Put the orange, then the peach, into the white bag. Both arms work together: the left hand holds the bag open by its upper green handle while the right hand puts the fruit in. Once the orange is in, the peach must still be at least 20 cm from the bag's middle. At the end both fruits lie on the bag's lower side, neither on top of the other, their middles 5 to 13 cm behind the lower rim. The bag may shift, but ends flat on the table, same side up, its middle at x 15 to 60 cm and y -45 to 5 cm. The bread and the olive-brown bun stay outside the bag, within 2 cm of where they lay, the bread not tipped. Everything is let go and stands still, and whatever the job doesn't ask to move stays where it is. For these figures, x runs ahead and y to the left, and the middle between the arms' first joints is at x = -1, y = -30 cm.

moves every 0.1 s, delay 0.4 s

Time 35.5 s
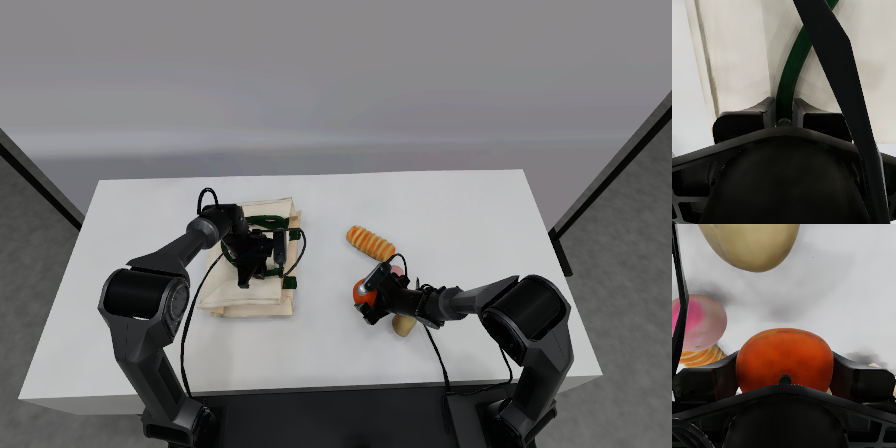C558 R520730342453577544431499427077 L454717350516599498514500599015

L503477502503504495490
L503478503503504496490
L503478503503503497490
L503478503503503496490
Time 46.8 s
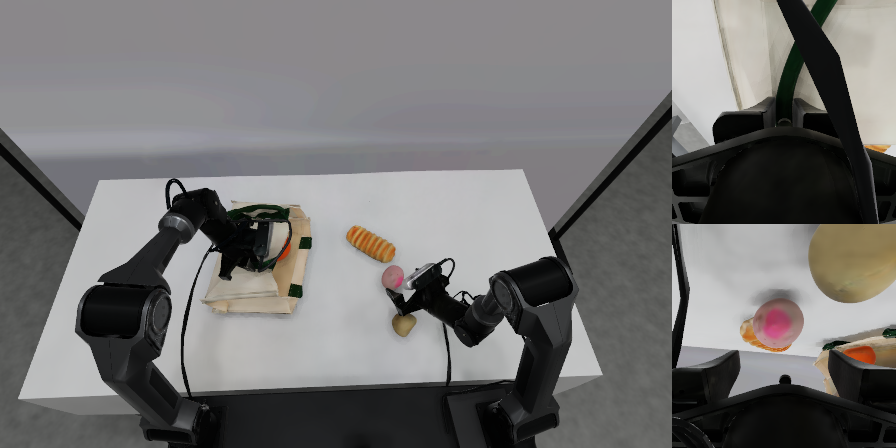C558 R542728350453556568417498445088 L452704349526597498525495597015

R502498499
R502499499
R502499499
hold
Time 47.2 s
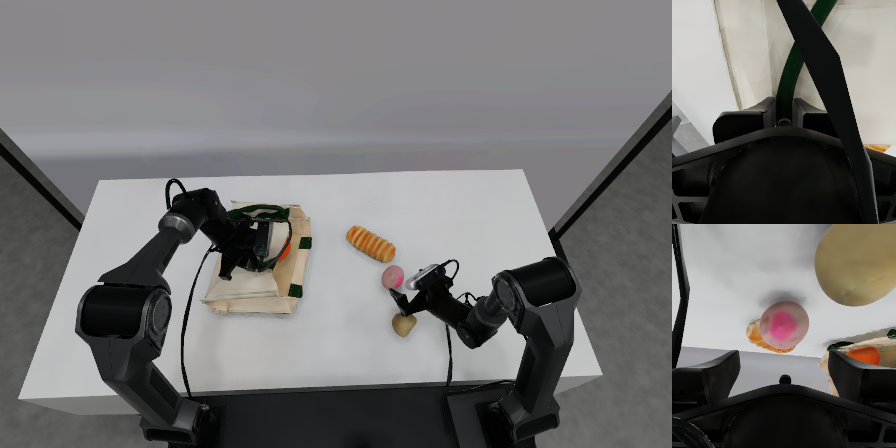C558 R544728349455556569416498446088 L452704349526597498525495597015

hold
hold
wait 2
R496510505
R493521511
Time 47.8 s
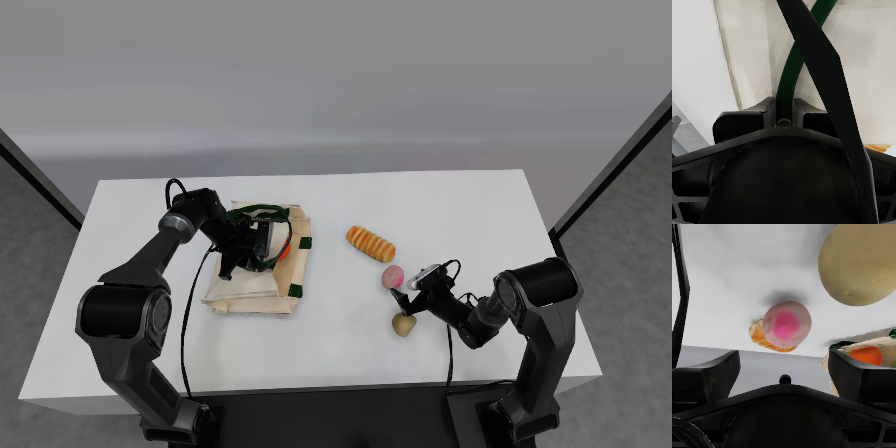C558 R544727349455556570415499447088 L452704349526597498525495597015

R488530518
R486533524
R486529525
R487525524
R489519519
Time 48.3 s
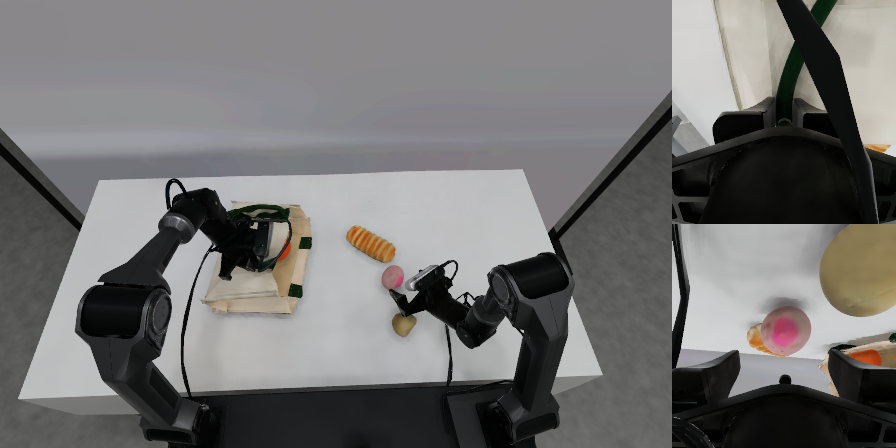C558 R543731350455556569416498446088 L452704349526597498525495597015

R491516515
R495511508
R498508504
R499506502498502499460
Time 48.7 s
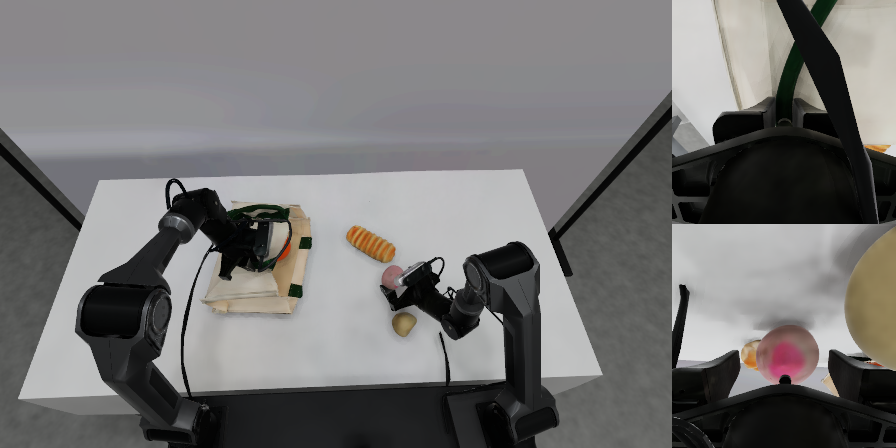C558 R539740358454556569416499446088 L452704349526597498525495597015

R499505501499502499460
R499505501499501499461
R500504501499501499478
R500504501499501499479
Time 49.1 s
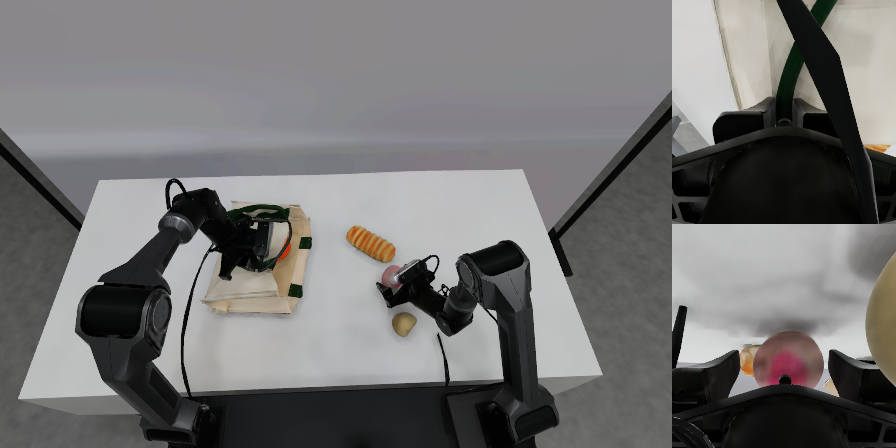C558 R537742360454555570416499446081 L452704349526597498525495597015

R500504500499501499479
R500503499
R501503499
R501494499
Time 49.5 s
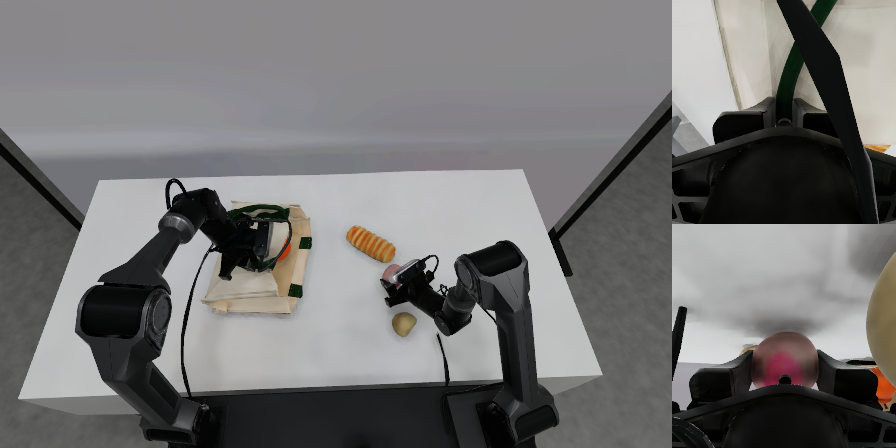C558 R537743361455555570416499446057 L452704349526597498525495597015

R501487499
R498474499
R495463500
R491460501
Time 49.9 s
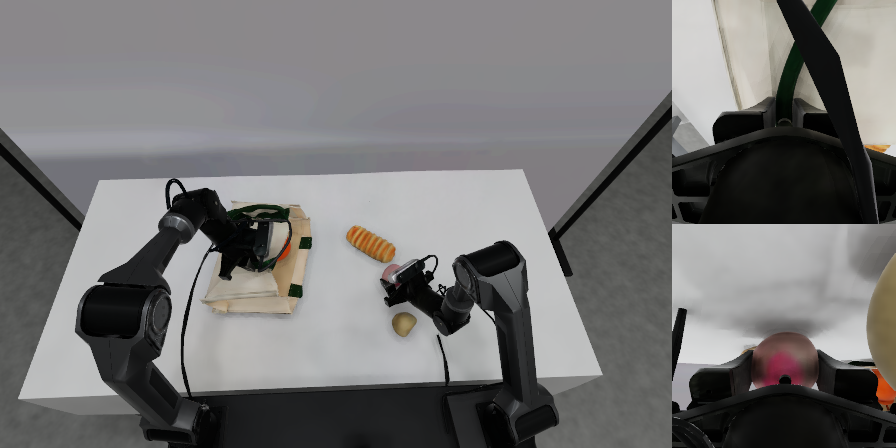C558 R537743361456556570415500447057 L452704349526597498525495597015

R488462500
R491476499
R496486500
R499492502
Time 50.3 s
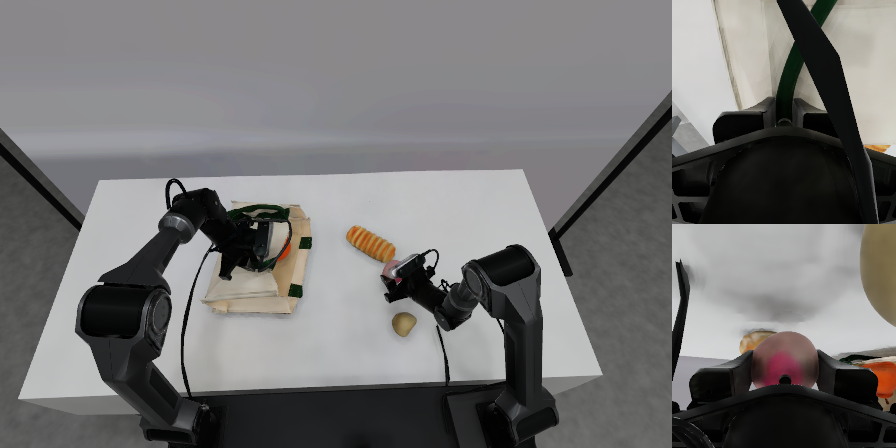C558 R536736361457557570415501447057 L452704349526597498525495597015

R499492503
R499491503
R499491503502500502490
R499493503
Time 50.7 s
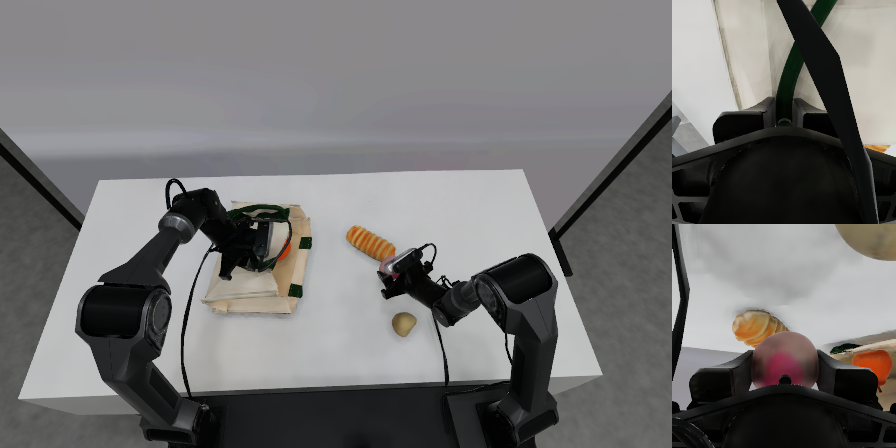C558 R534730360457558569416501446057 L452704349526597498525495597015

R499495502
R499497501
R499498501
hold
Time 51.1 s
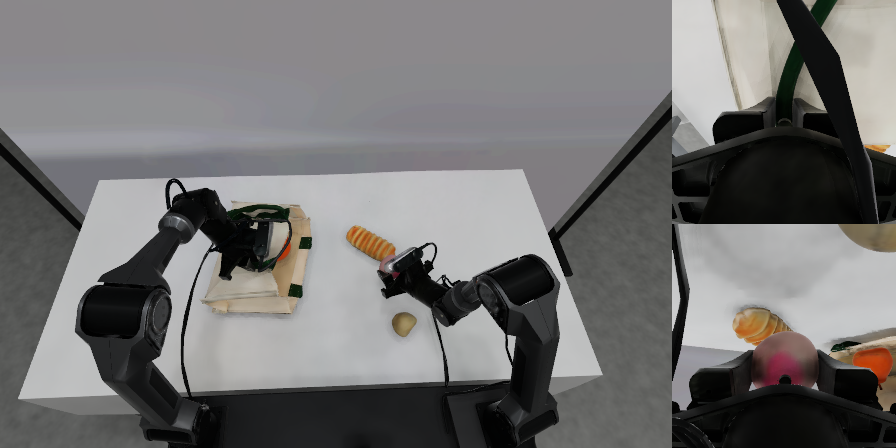C558 R534729361456558569415500447057 L452704349526597498525495597015

hold
hold
hold
hold
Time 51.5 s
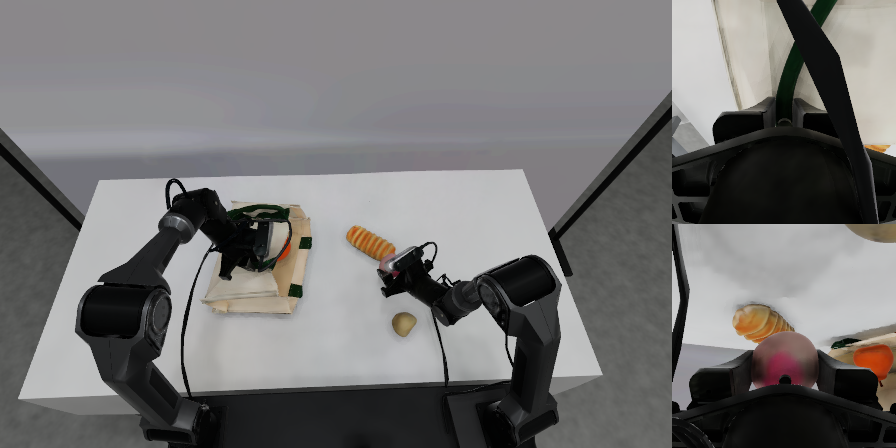C558 R534728361456557570415500447057 L452704349526597498525495597015

R493500500500496501490
R485501500501492502490
R476502500501487503490
R471505499501484504490
R466506498502480504490
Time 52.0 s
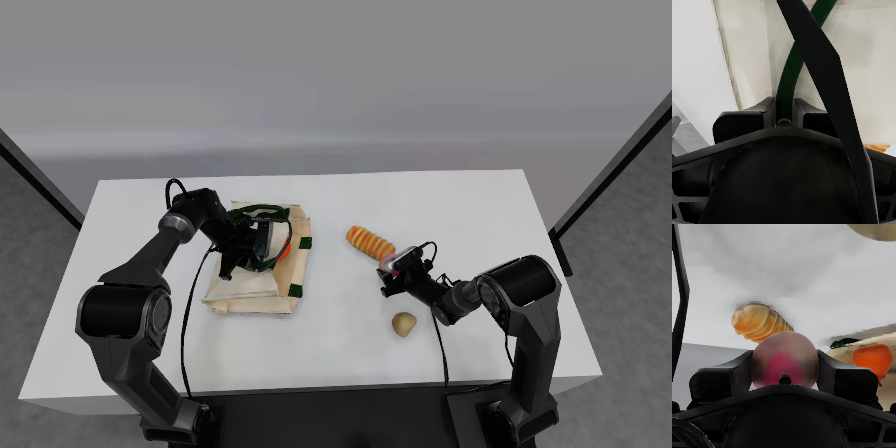C558 R533728361455557569416500446057 L452704349526597498525495597015

R463506497502478504490
R461506497502477504490
R461506497502477505490
R462506496502477505490
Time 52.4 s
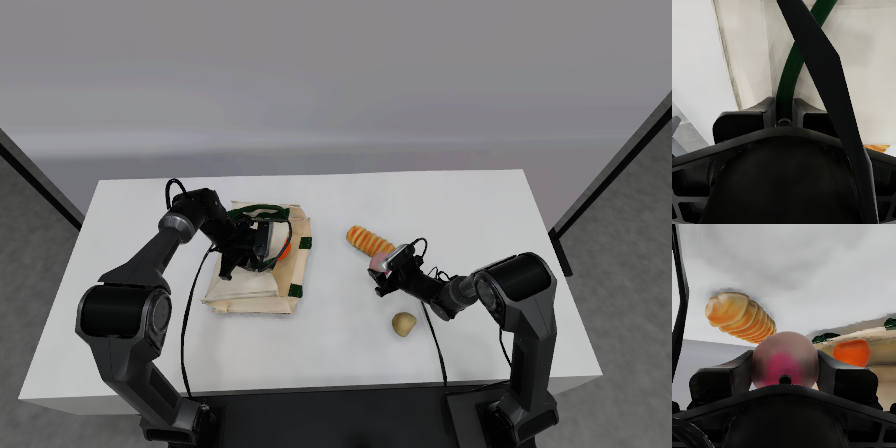C558 R526728362444553563424498435057 L452704349526597498525495597015

R462506496501476505490
R462506496501476504490
R462506495501476504490
R462506494501477505490
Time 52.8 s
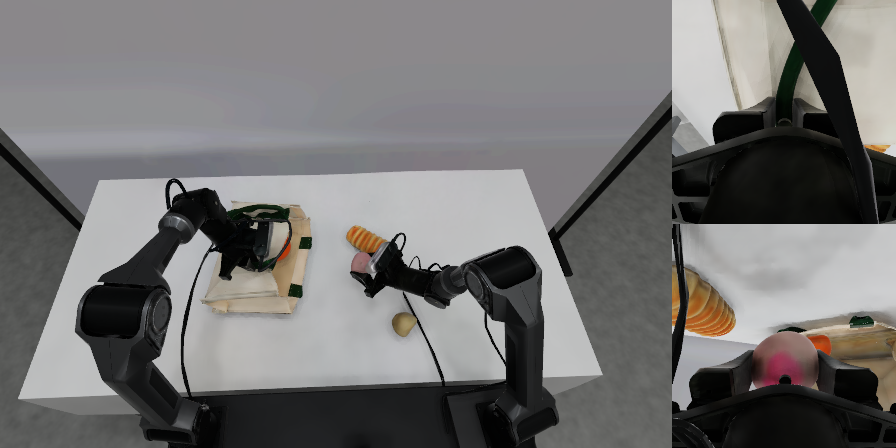C558 R513729362427548549443497418057 L452704349526597498525495597015

R461506493501477505490
R458507493501477505490
R454507492501477505490
R466506492500483504490
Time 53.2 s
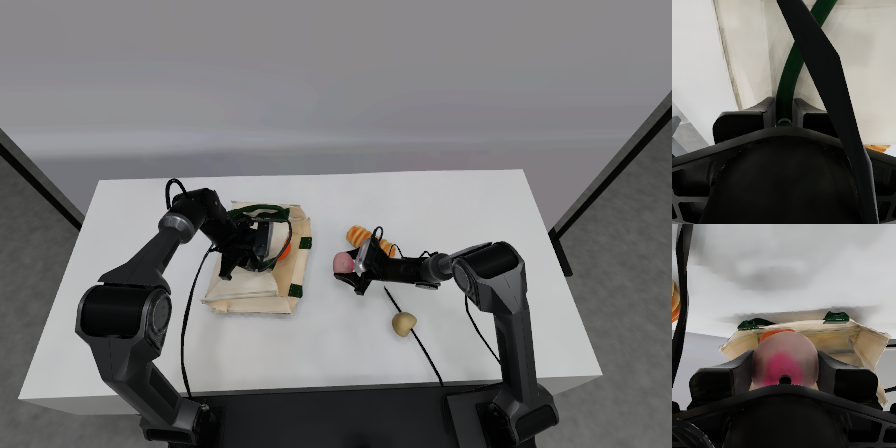C558 R501729362414543529467498406057 L452704349526597498525495597015

R466506493499489504490
R463507495499494505490
R459507498499496506490
R455506498499498506490
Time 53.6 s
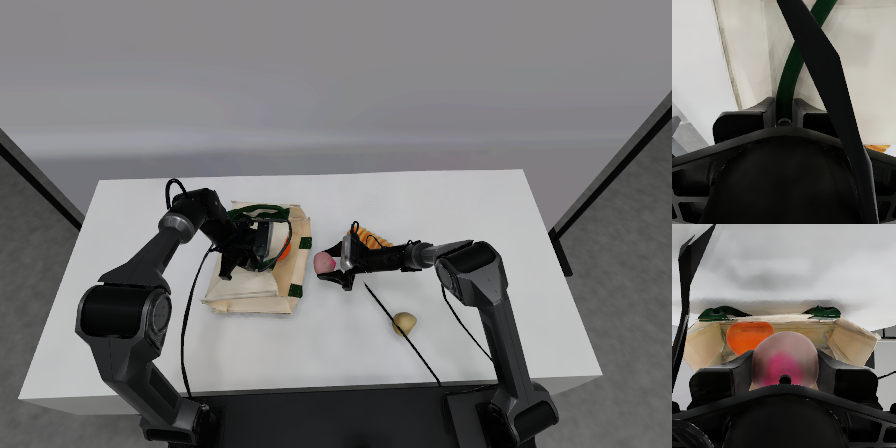C558 R488731362407537509491499400057 L452704349526597498525495597015

R453505499498499506490
R462504500498500505490
R467504501498501504490
R470505500498502502490
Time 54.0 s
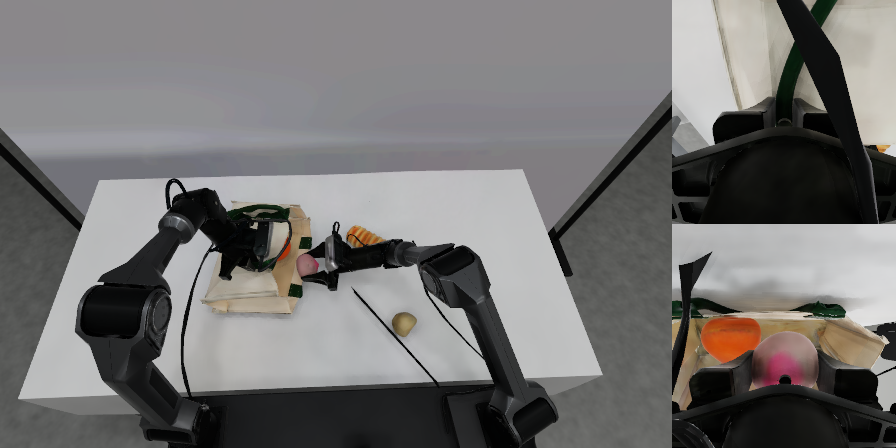C558 R477732362405532501499500400057 L452704349526597498525495597015

R474506502498503501490
R477507502498503501490
R480507501
R483507501
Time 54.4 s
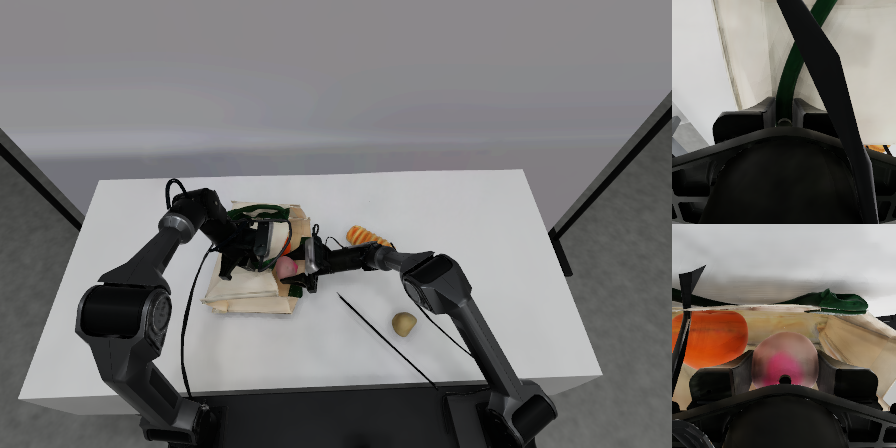C558 R464732361404526498502500400057 L452704349526597498525495597015

R486506501
R490506501
R493508501
R494511500
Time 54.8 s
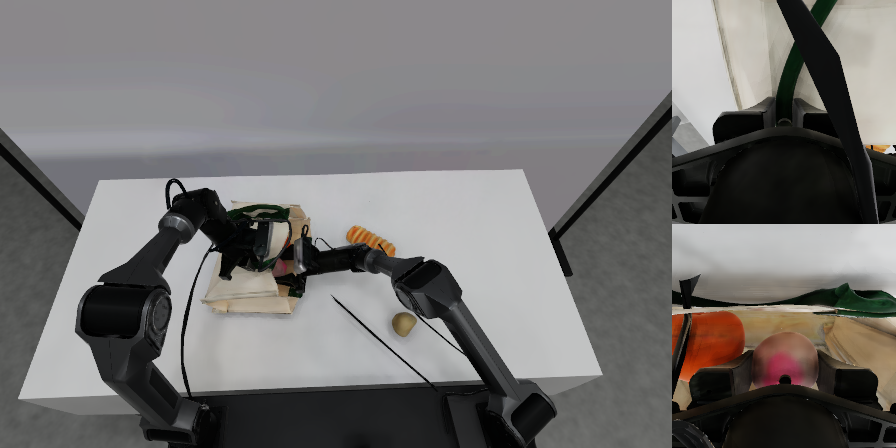C558 R457733361403525499501500400057 L452704349526597498525495597015

R494513500
R495512500
R496509500
R497506500
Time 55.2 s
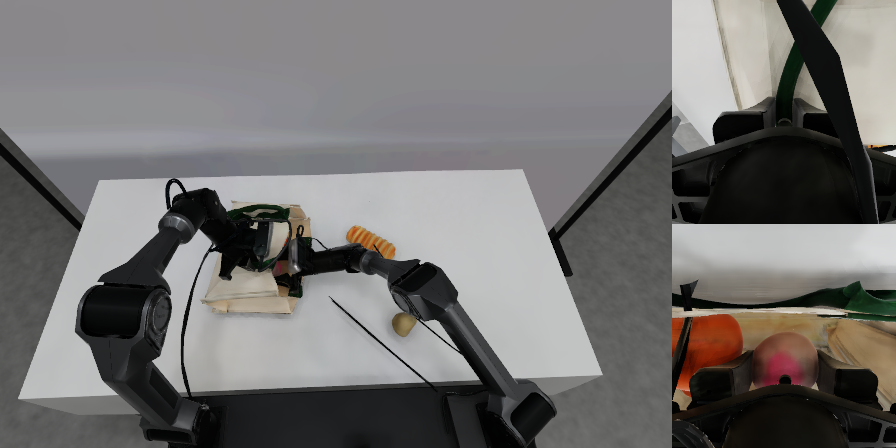C558 R454734361403525499501500400057 L452704349526597498525495597015

R497504500
R497504500
R497504500
R498503500
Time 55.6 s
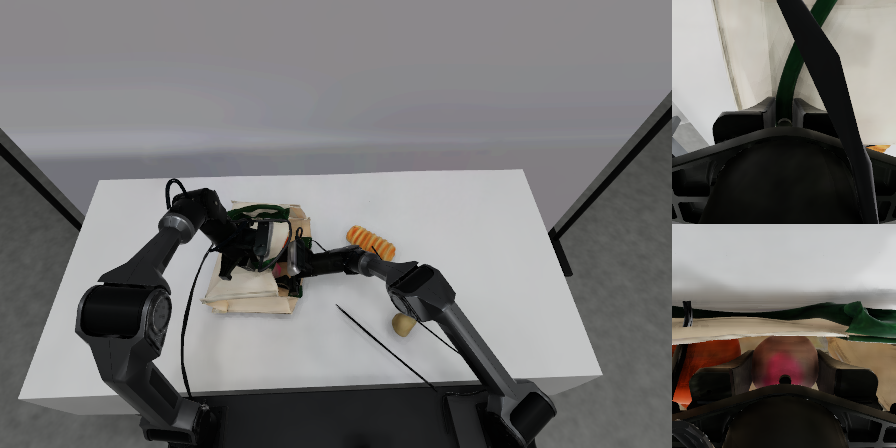C558 R453736361403525499501500400057 L452704349526597498525495597015

R499503500
hold
hold
hold
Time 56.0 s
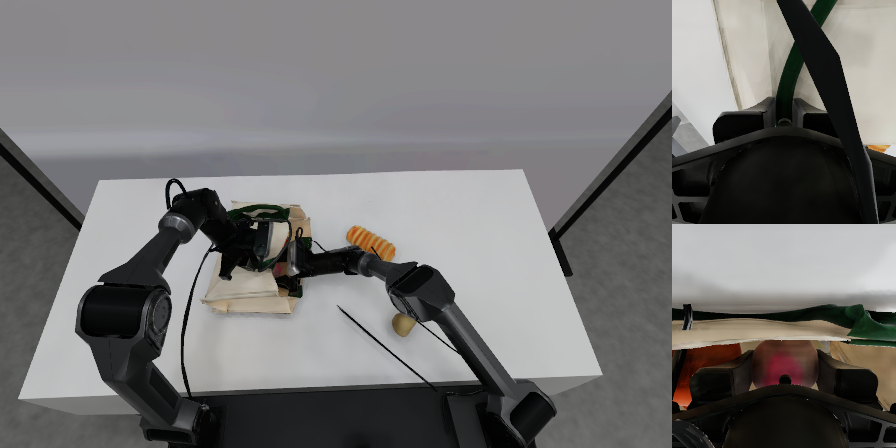C558 R453737362403525500500499400057 L452704349526597498525495597015

hold
hold
hold
R500499500500500501516
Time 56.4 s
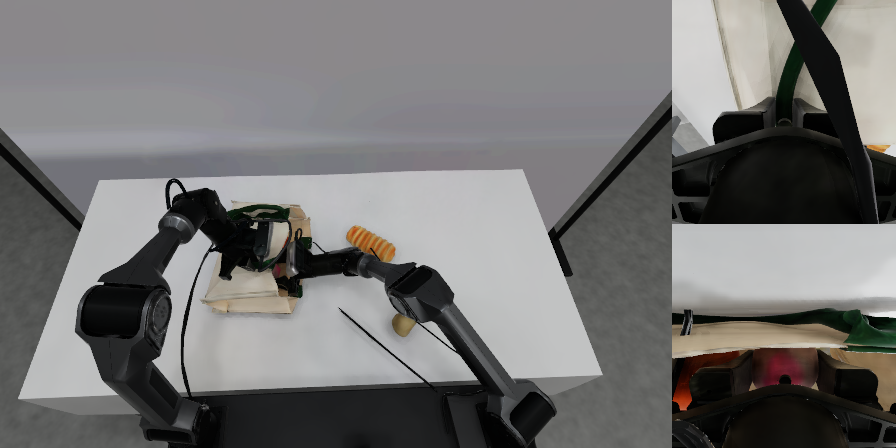C558 R453737361403526500499498400057 L452704349526597498525495597015

R500500500500500501516
R500500500500499500513
hold
hold
hold
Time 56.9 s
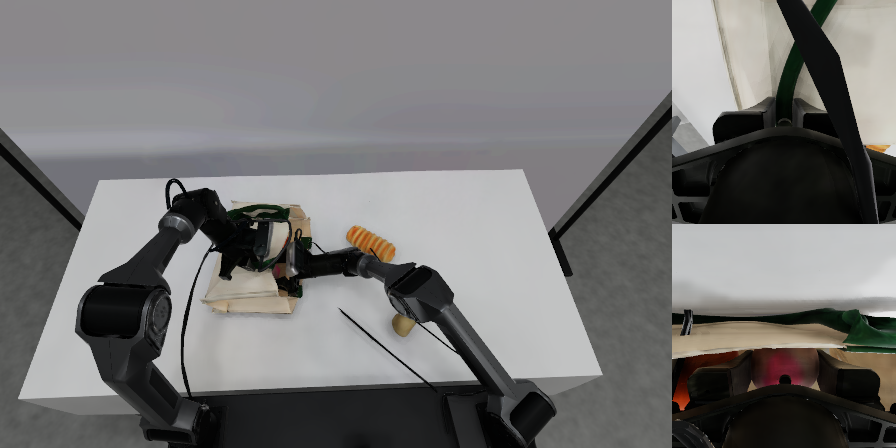C558 R453737361403525500499498400065 L452704349526597498525495597015

hold
R511499499
R521498499
R534496500
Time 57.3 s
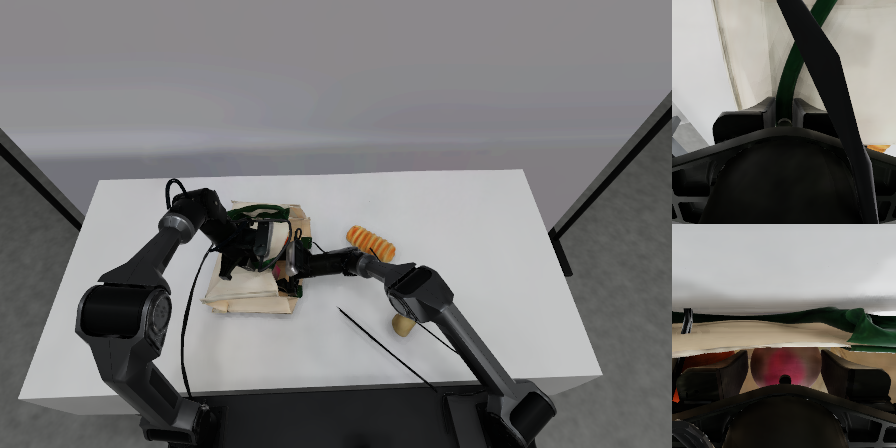C558 R452737361403525500499498400072 L452704349526597498525495597015

R541493502501501499500
R536491502
R536490501502500498500
R538489498502499497500
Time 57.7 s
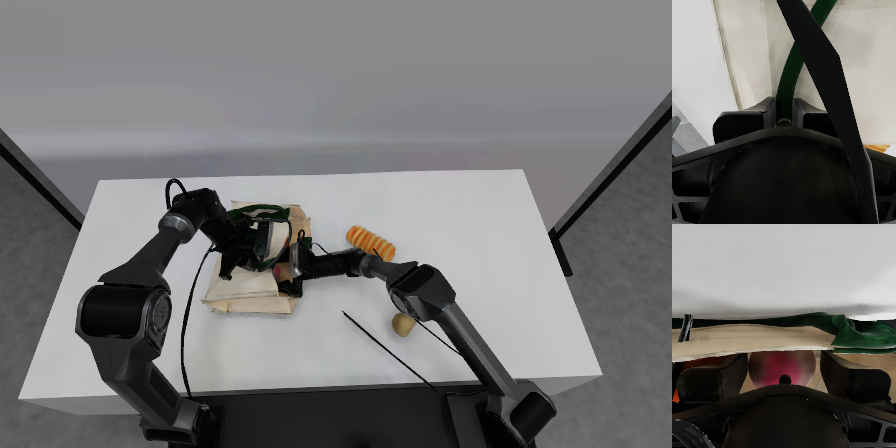C558 R456738360403526499500497400072 L452704349526597498525495597015

R539489496502499496500
R541487496502501493500
R542485496501502490500
R538485496501503489500
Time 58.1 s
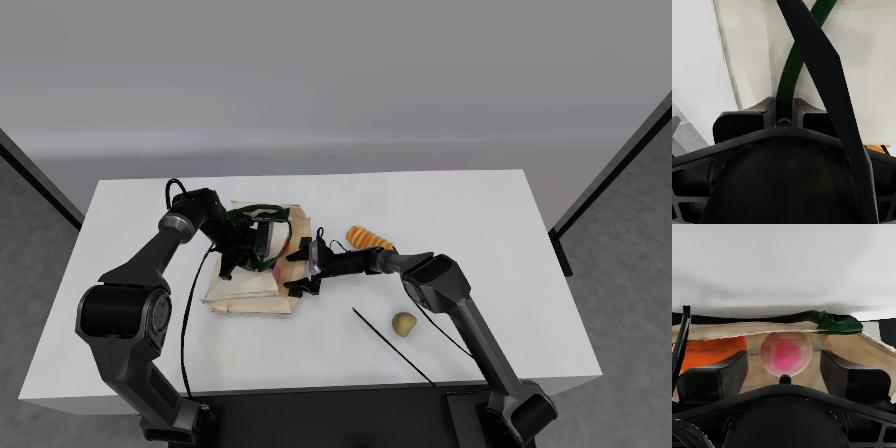C558 R468736361404528500499496400072 L452704349526597498525495597015

R537482498501507486500
R537480499500510484500
R531469501499512487500
R525459503499512491500
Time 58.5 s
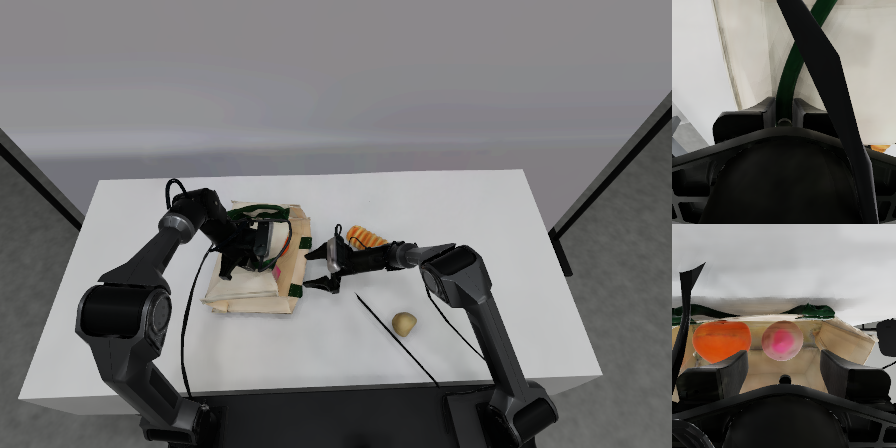C558 R481732360406535501498497400072 L452704349526597498525495597015

R517457504499511495500
R513460504499510497500
R509476503499506498500
R507491502499504498500
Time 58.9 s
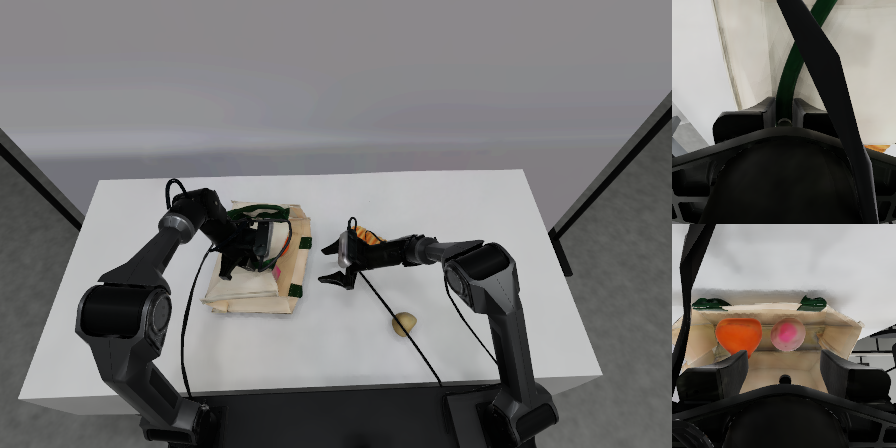C558 R491723359412547509489499401072 L452704349526597498525495597015

R505501501
R505503501
R505502501
R504502501
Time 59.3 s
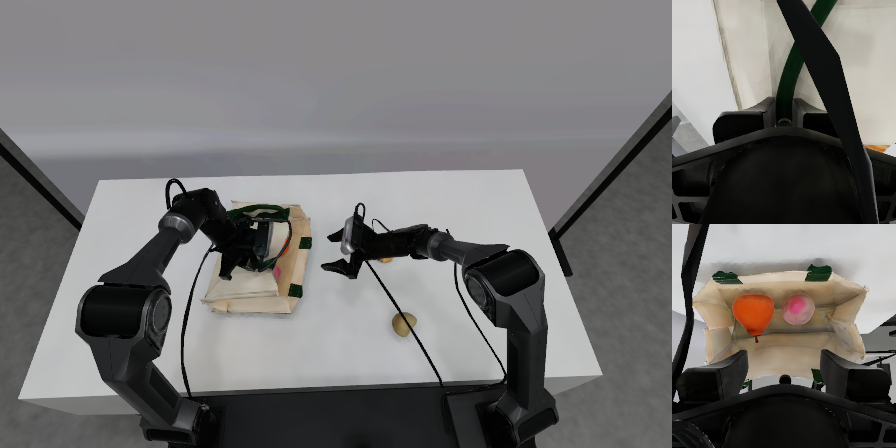C558 R494710361414549516481498402072 L452704349526597498525495597015

R503501501
R502500501
hold
hold
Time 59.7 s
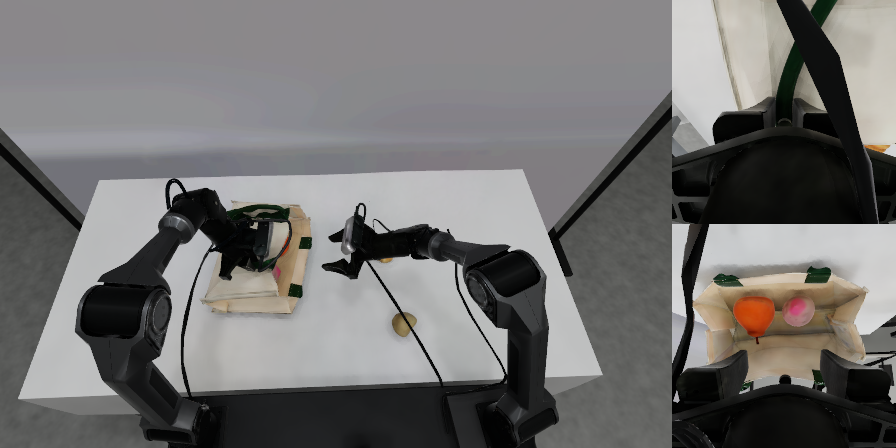C558 R495710361415550517480498402072 L452704349526597498525495597015

hold
hold
L502506500
L504512500499500500490
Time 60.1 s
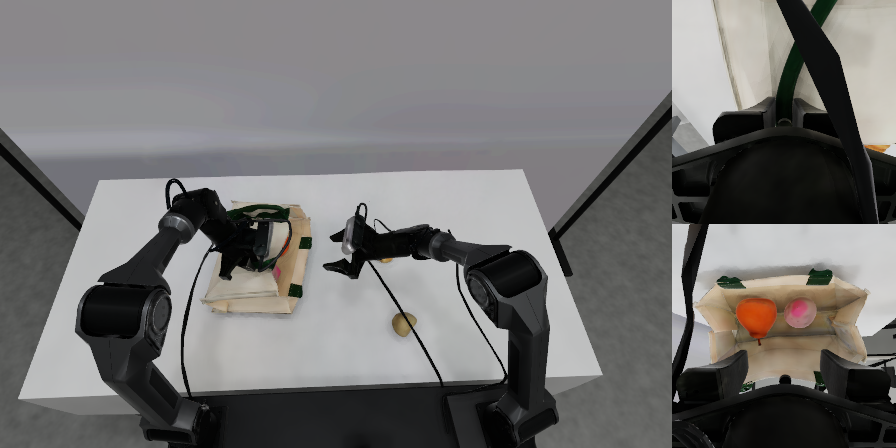C558 R495710361415550517479499402072 L452704349526597498525495597015

L507521499
L509528498497500500490
L509532498497500500490
L508532498497500500490
L507526498497500500490
L505522498
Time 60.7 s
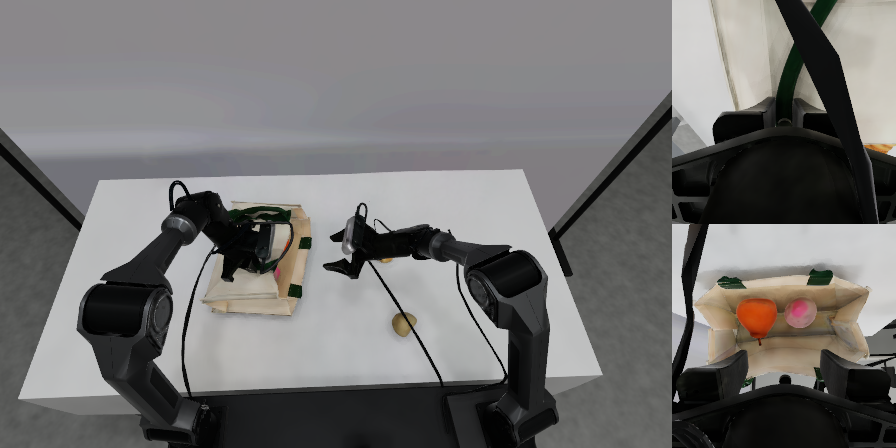C558 R495710361415550517479499402072 L453707349526597498525495597015

L503516497497499500527
L501513497497499500527
L501511496497500500521
L500510493496500500500
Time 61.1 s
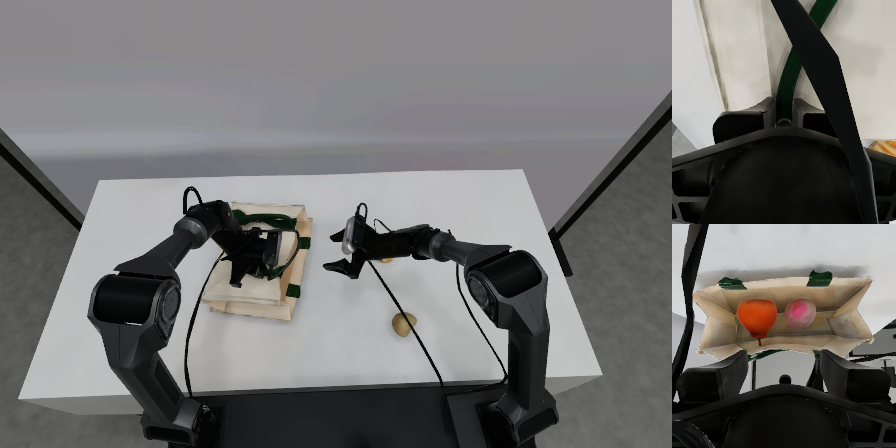C558 R495710361415550517479499402072 L456714349525597497525496597015

L500509493496500500500
L500509494496500500500
L500507495497500500500
L497496496
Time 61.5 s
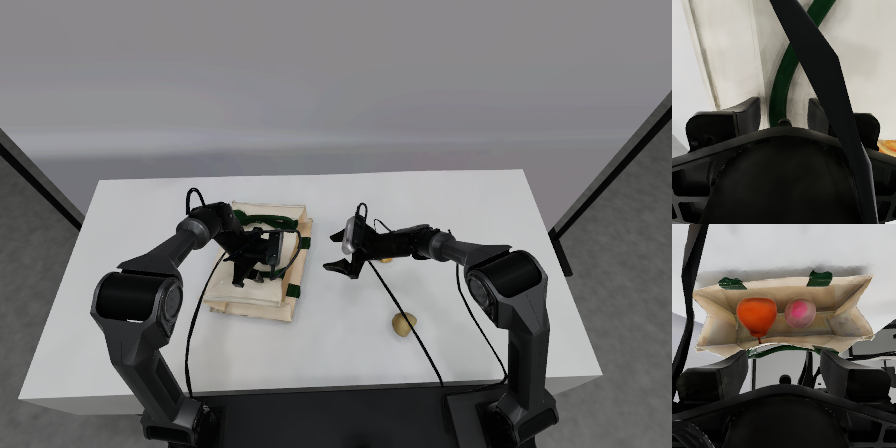C558 R495710361415550517479499402072 L456716350526597499524495597041

L494486496
L490478494504500500500
L487470495511500500500
L486468497516500501500
